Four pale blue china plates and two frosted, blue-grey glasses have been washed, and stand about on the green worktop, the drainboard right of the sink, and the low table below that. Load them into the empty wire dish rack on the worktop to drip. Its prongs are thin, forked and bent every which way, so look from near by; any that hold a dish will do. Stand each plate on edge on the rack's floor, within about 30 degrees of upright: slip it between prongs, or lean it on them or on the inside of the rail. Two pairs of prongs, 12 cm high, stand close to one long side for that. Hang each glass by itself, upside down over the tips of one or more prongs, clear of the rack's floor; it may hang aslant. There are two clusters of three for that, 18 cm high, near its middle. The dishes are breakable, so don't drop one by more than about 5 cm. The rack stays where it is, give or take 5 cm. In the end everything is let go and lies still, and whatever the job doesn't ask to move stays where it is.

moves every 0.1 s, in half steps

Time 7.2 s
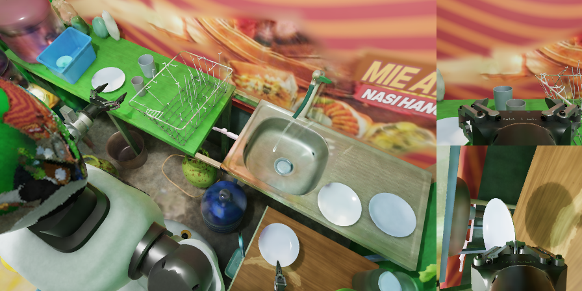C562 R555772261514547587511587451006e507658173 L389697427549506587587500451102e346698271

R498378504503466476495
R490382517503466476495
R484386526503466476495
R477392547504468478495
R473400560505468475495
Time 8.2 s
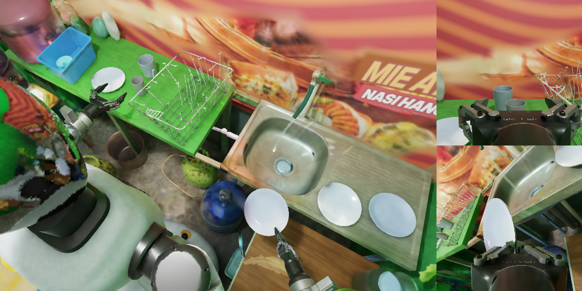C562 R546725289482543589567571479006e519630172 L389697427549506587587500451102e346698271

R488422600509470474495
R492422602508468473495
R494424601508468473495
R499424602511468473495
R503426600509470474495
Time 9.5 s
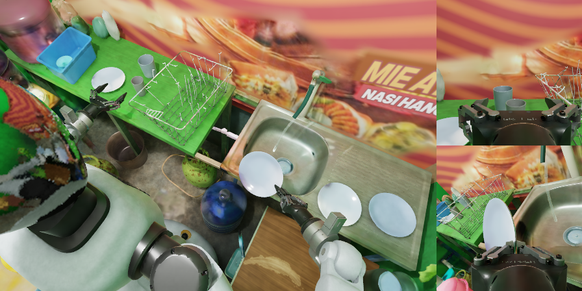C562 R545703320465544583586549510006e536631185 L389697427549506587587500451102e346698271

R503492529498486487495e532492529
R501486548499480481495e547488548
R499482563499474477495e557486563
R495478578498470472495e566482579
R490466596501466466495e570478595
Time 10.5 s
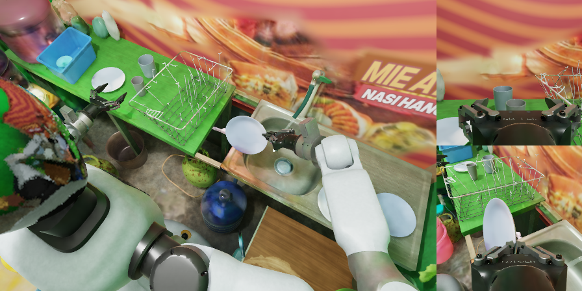C562 R532685367455565561579499561006e562621233 L389697427549506587587500451102e346698271

R394418650517458462495e516464666
R373414647520458465495e498466668
R353412636519458468495e483468667
R337410623521460471495e468470662
R325410609524464474495e454472650
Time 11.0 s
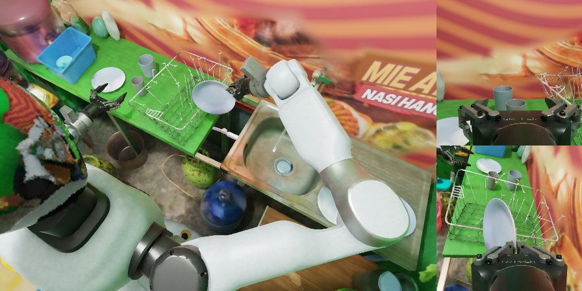C562 R497664401454569555548467581006e560613273 L389697427549506587587500451102e346698271

R320416591523466477495e445474639
R319422572522468483495e436478626
R329428554520472487495e433480608
R343436539517476489495e435484593
R362444528514480493495e438488576
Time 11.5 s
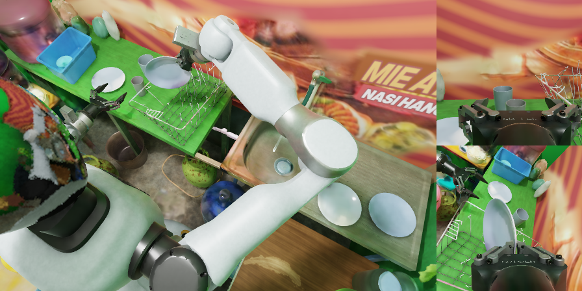C562 R453647415449567554520448583006e545608301 L389697427549506587587500451102e346698271

R389456518511484495495e450492558
R420468511509488496495e464494539
R454478507506494498495e479496522
R485490506e493498507
R502494506
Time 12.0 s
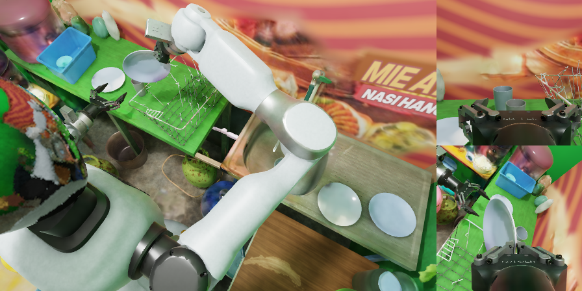C562 R438642416447566553513444582006e538607309 L389697427549506587587500451102e346698271

R503496505
R503496505
R503496505
R503496505
R502498503
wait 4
R499512503
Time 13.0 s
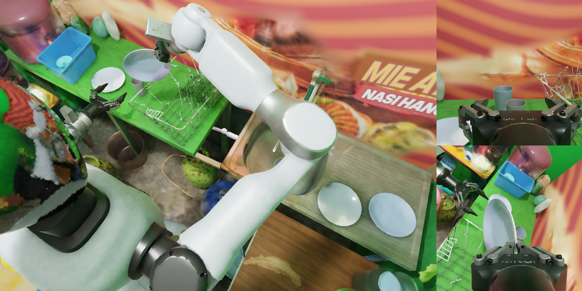C562 R439642417447565554513443581006e538606309 L389697427549506587587500451102e346698271

R499524503
R498534501
R496532498e501494497
R497530499e501488494
R500530500
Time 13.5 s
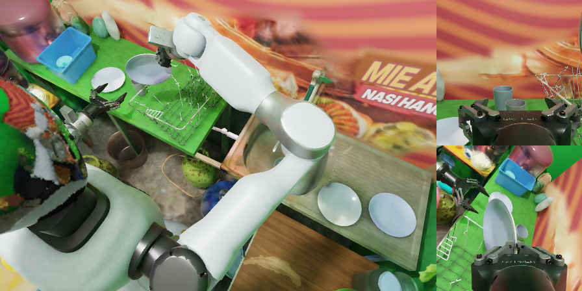C562 R439648418447565554514443581006e538607309 L389697427549506587587500451102e346698271

R500534500
R499532498
R499532498
R497532499e499496498
R497534499e499494498
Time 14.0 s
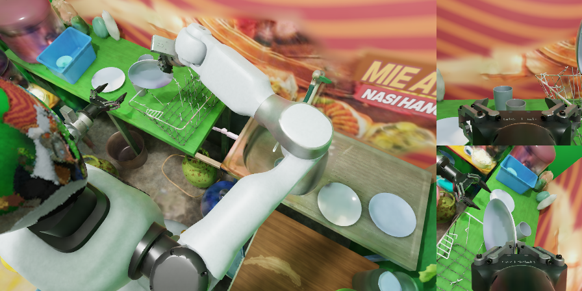C562 R439655418447565554514443581006e538609309 L389697427549506587587500451102e346698271

R499530498
R496528498
R494534499
R494536499
R496532498
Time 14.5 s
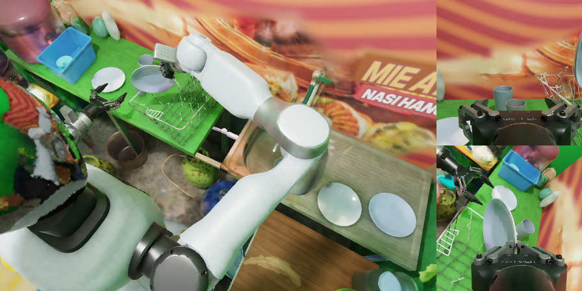C562 R439662419447565554514443581006e538611310 L389697427549506587587500451102e346698271

R496530498e498500501
R494532499e497500502
R496534498
R494530499
R496532498
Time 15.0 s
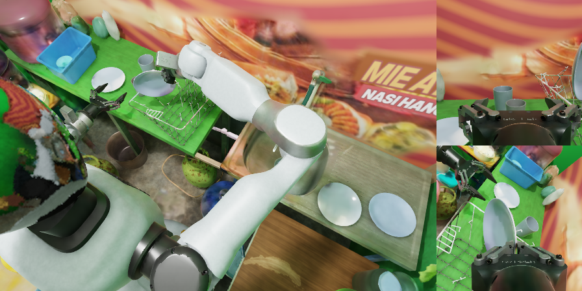C562 R439669420447565554513443581006e537612311 L389697427549506587587500451102e346698271

R494532499
R497534499
R496530501
R498530501
R497532502
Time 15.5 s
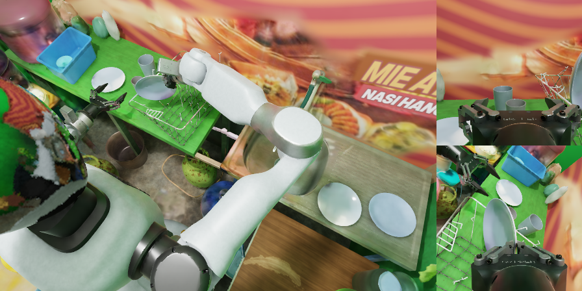C562 R438676420447565554513443581006e537616312 L389697427549506587587500451102e346698271

R498536501
R496530501
R497530499
R496532501
R497536499
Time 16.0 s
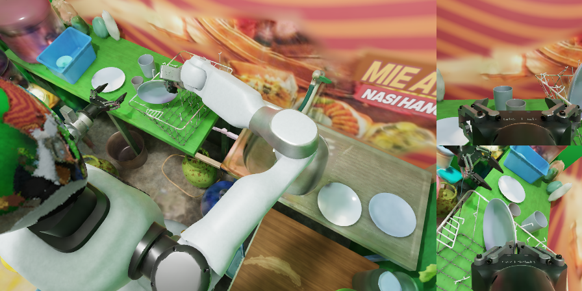C562 R438683421447565554513443581006e536619313 L389697427549506587587500451102e346698271

R497530499
R497530502
R496530505
R497534502
R497524499e493496507
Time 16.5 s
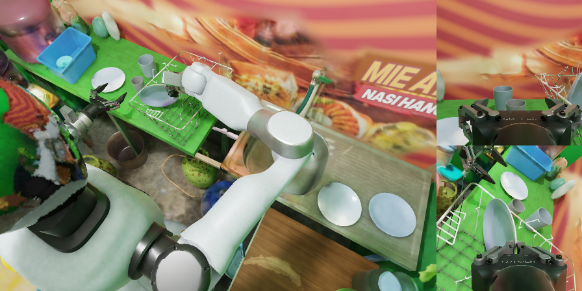C562 R438690422447565554514443581006e535622314 L389697427549506587587500451102e346698271

R497524502494500499495e486492512
R497524509492498498495
R497520509494500499495
R498520511492500498495
R495522511487500499495
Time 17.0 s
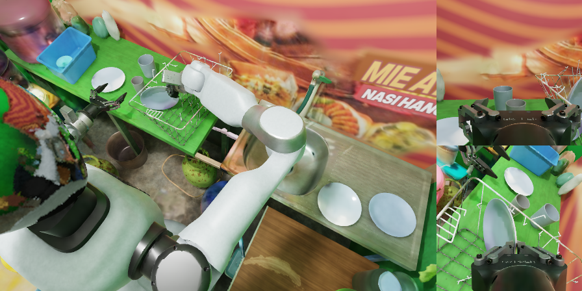C562 R438694424448569550512449585006e531622317 L389697427549506587587500451102e346698271

R495520518487500499495
R496520519486500497495
R498512511492500498517
R499504506497500499517
R502504499498500501514
